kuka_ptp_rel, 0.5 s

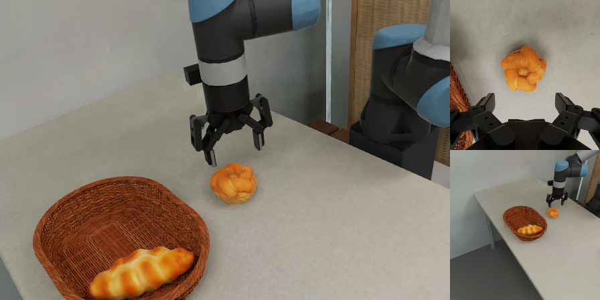R joints -208 -94 130 -125 -90 78, 405 -61 111, -1 0 -100, -96 27 1, 85. Camera 794 488 571, -46 -69 -56, -78 62 -12

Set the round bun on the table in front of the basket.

PTP_REL {A1 -0.02, A2 -0.09, A3 -0.12, A4 0.20, A5 0.00, A6 -0.01}
GRIP(85.0)
